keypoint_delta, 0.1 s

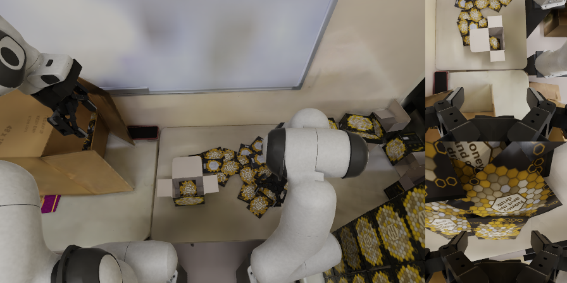R 239 1067 392, -44 74 -50, 75 0 -66, 85. L -336 536 416, 30 96 0, 2 -1 -100, 85. Camera 1097, 1 84 55, 100 -1 0

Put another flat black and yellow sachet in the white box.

R500513502499499501499500501 L500500500500500500500500500
